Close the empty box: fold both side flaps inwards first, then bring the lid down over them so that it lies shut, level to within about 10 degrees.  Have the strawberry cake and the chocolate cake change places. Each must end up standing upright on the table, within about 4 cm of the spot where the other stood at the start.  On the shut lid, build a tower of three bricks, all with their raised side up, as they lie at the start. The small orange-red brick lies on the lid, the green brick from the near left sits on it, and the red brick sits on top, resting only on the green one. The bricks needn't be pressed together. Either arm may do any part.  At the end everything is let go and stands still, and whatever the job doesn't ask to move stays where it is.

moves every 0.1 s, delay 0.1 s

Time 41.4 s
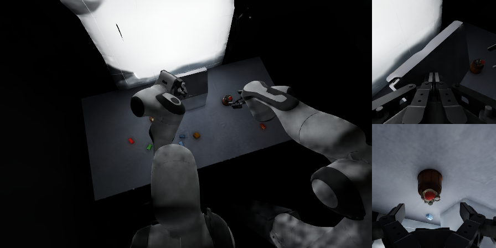C572 R567726363455581538436501423085e605609249 L495687362540566563585499447001e498610216

L489536541495491505499
L489540534497494504499
L489541529498496503499
L489538522498498502499
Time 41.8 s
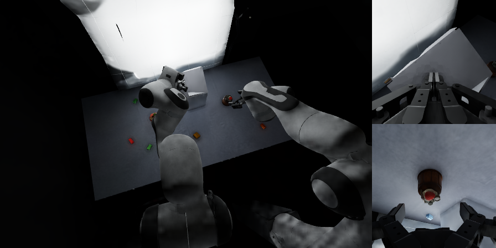C572 R567726363455581538436501423085e605609249 L493698372535569563588499453001e499621225

L490535517
L491522512
L492511509
L486489497
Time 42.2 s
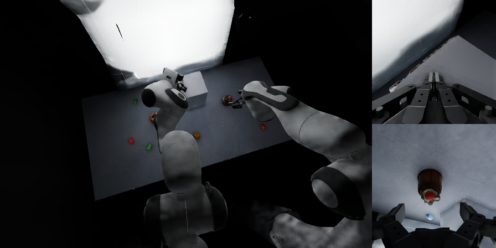C572 R567726363455581538436501423085e605609249 L492705376534569564589499454001e499627228

L481469488498498502499
L469468479496497502540
L461472470494497502540
L457482461491497502540
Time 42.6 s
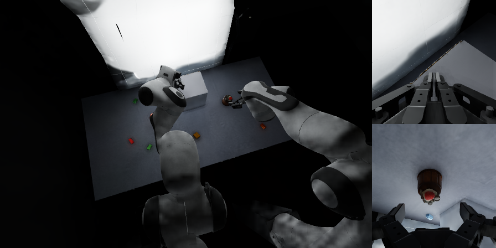C572 R567726363455581538436501423085e605609249 L486697375530569565590501457014e498625227

L464493461491498501540
L466500458490497501540
L467505457490497501540
L467506455490497502540
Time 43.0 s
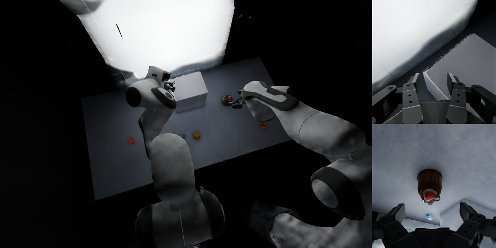C572 R567726363455581538436501423085e605609249 L474696369527573563592501460052e495620224

L468511453490497502533
L469515450490496501524
L472519450490496501515
L477524450490496501505
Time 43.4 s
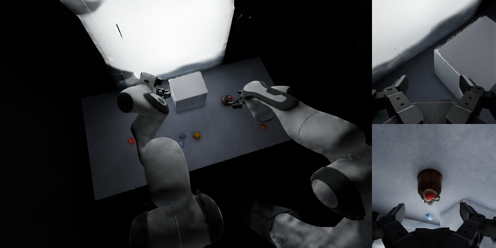C572 R567726363455581538436501423085e605609249 L465701360523577559593500464085e494617221

L480528451491496502500
L483529453491496502500
L484530453492496503500
L484530454493496503500
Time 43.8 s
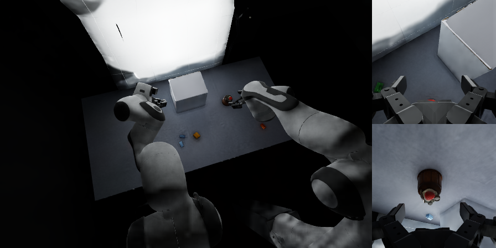C572 R567726363455581538436501423085e605609249 L459710350519582554595498469085e493615220

L485528455493496503500
L488519463495498502500
L490514466496498502500
L491510470497499502500
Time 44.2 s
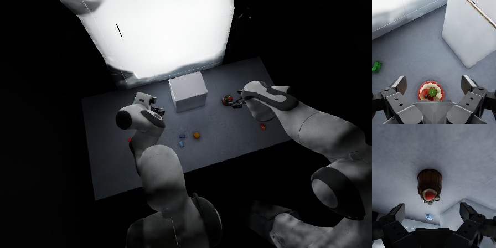C572 R567726363455581538436501423085e605609249 L455720342515585551596499474085e493614219

L492509472497499502500
L493508474497500502500
L493506476
L494504478498500501500
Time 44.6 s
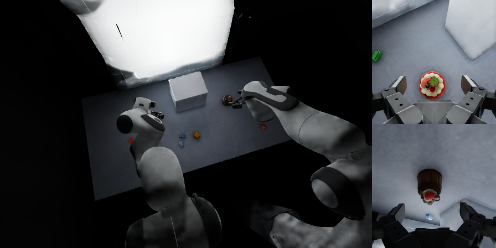C572 R567726362455581538436500423085e605609249 L454724338513586549597499476085e493614219

L494502479
L494502480
L495502480499500501500
L495502481
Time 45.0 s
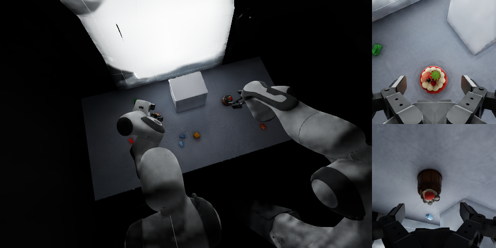C572 R567726362455581538436500423085e605609249 L453726336512587548597500477085e492614219

L497500483
L498497485
L499496487
L499495488
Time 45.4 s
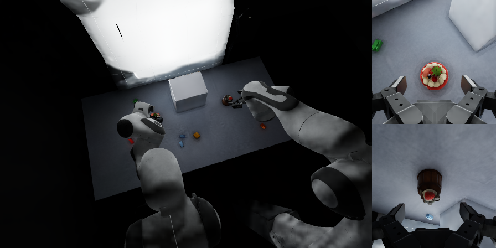C572 R567726362455581538436500423085e605609249 L452727335511587548597500477085e492614219

L499495488
L499495488
L499495489
L500496491
L501497495
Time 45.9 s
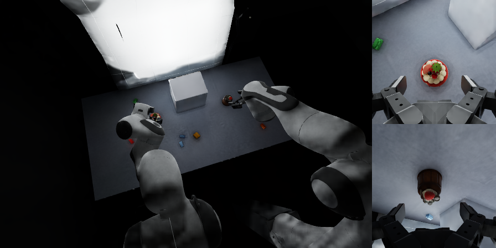C572 R567726362455581538436500423085e605609249 L451726333511587548597500477085e492613218

L501499498
hold
L501502502
L501502502
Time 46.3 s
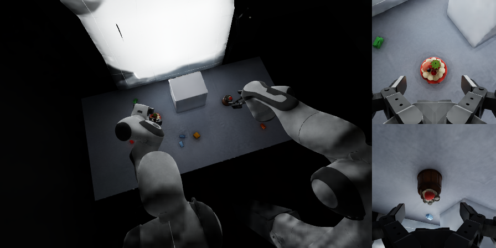C572 R567726362455581538436500423085e605609249 L451725331511587548597500476085e492611217

L501502503
L500502502
L500502502
L499501502
L499501502
L499501502
L499501502
L499501502
L499501502
L499501502
L499501502
L499501502
L499500503
L499500502
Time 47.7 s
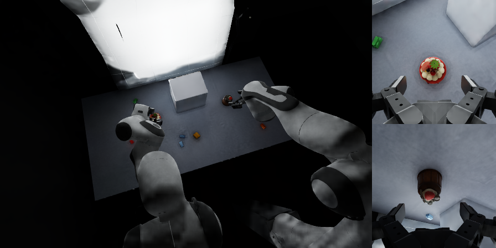C572 R567726363455581538436500423085e605609249 L452726331511587548597500476085e492612217

hold
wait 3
R499508506 L501510504
R498517512 L502520509
R494528516 L502530513
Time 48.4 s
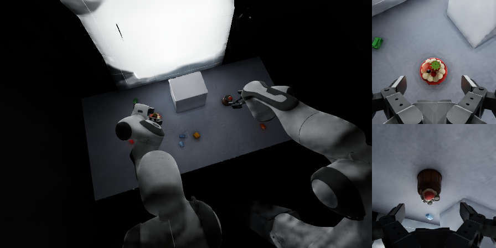C572 R567726362455581538436500423085e605609249 L452727332512587548597500476085e492613218

R491538520 L502536515
R487545523 L501538517
R485548524 L500537518
R484547526 L499536519
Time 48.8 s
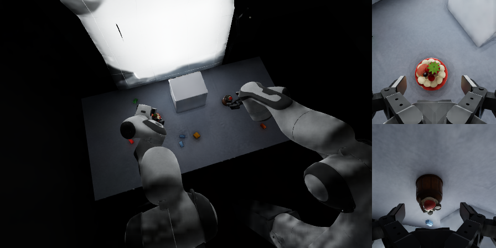C572 R565735364455582536436498423085e603615254 L454738335512588547597498477085e491620223

R485546527 L499535520
R490534524503501500500 L498524516
R494523521504501500500 L497514511
R498513518504501499460 L497504508501501502460
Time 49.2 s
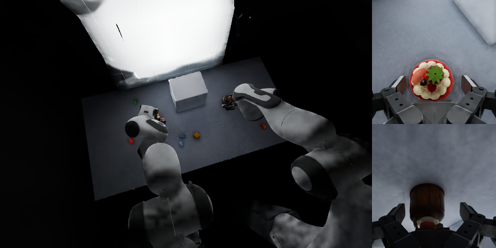C572 R561744367454582534436497423085e601622258 L454747339512588546597498477085e490627227

R499507515504501499460 L497498505501501502460
R500505513504501499460 L498496503501501501460
R501506512504501499460 L498497502501501501460
R500508509503501499460 L499499500500501501460
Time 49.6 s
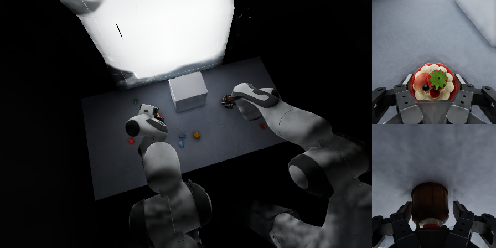C572 R561744369455581536436499423055e601624260 L453747341512587547597499477053e489629228

R500508506502500500460 L499501499500501501460
R501507503501500500460 L500501499500500501460
R502507501500500500460 L500501499500500501460
R502506501500500499460
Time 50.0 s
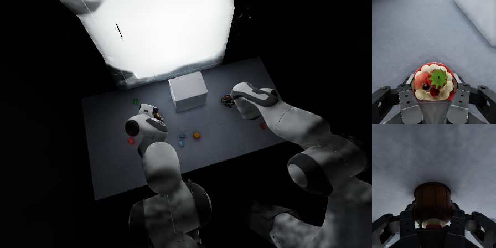C572 R560745371455581538436500423045e601626260 L453747341512587548597500476053e489629228

R502505500500500499460
R502505500
R502505500
R502505500
R502505499
R501490498 L501486497
R500476497 L501472495
R489473486 L499468481
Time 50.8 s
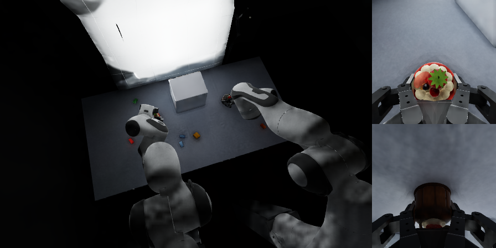C572 R560745372454580538436500423045e601625260 L453746341511587548597501476053e489628227

R480470475 L496468465
R472471464 L494472452
R468475454 L493478443
R467478449497501499490 L494482439
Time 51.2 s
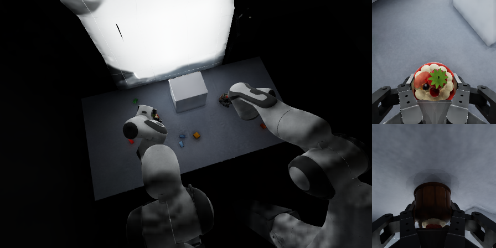C572 R554740369454580539437502423045e599623258 L451740336510587548597502477053e489622224

R470481449497501499490 L496484439
R472482449497502500490 L498484440
R473482450497502500490 L499483441
R474481451 L499483443500502498490
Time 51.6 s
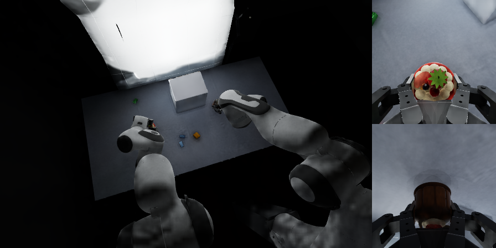C572 R541738357454580539436501423045e595618253 L448738318510588547597502477053e487612216

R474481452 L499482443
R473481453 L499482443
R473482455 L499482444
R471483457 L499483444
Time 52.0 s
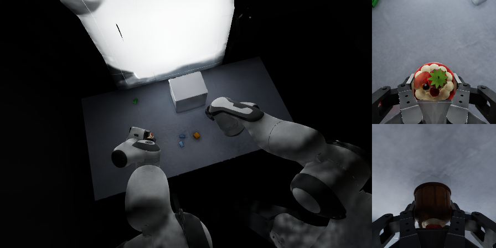C572 R531736346454580538436500423045e592616249 L445737304510588547597501476053e486605209

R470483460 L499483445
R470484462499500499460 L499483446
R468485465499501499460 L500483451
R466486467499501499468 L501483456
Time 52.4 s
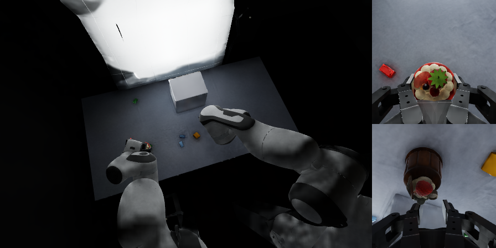C572 R519735338454580538437500423023e588615246 L443735289510588546597502476053e485600202

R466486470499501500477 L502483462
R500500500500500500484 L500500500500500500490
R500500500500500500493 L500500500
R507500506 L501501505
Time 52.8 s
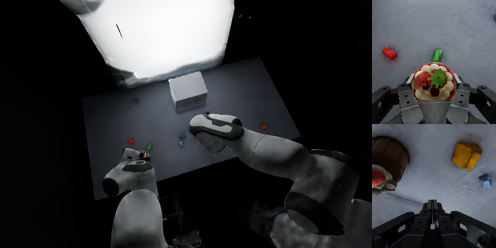C572 R512734332454581538437500423001e584615243 L442734282509588546597502476053e486597197

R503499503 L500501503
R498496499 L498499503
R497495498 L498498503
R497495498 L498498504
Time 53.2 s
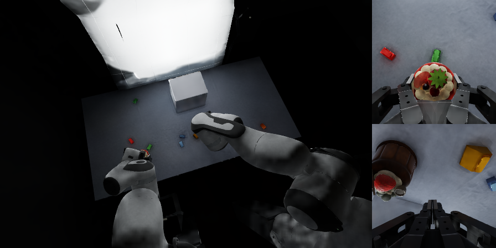C572 R514735334455581538436500423001e585616245 L442735282509589545597502476053e486597198

R499495499 L499498504
R499495499 L499498504
R500496499 L499499503
R500496498 L499499502
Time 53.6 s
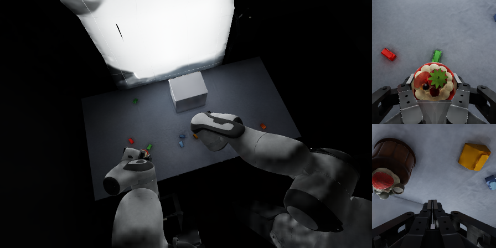C572 R513735334454581538436500423001e585615245 L442734283509588546597503476053e486597198

R501497498
R501497498
R501497498
R501497498
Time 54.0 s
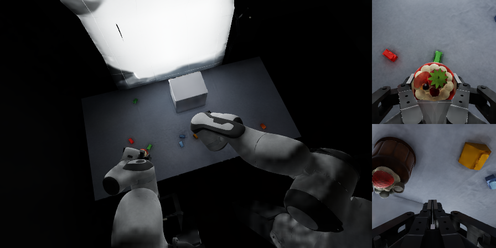C572 R513734334454580538436500423001e585615245 L442734283509588546597503476053e485597198

R501499497
R501500497
R502501496
R502501497
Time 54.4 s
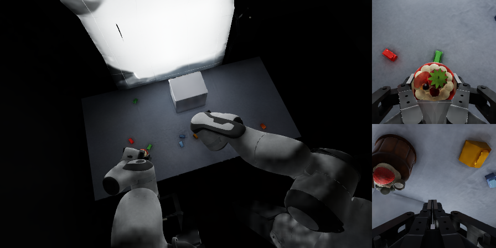C572 R513734334454580538436501423001e585615244 L442734283509588546597503476053e485597198

R501501497
hold
hold
hold
